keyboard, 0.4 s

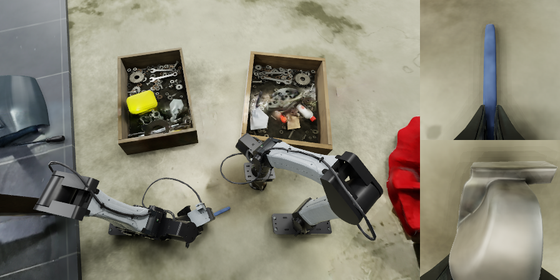R 158 884 287, 1 100 -2, 100 -1 6, 43. L -35 903 144, 65 70 29, 41 0 -91, 10. Camera 916, -2 89 46, 100 2 0

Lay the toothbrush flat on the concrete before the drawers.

R> x43 L> r16 x10
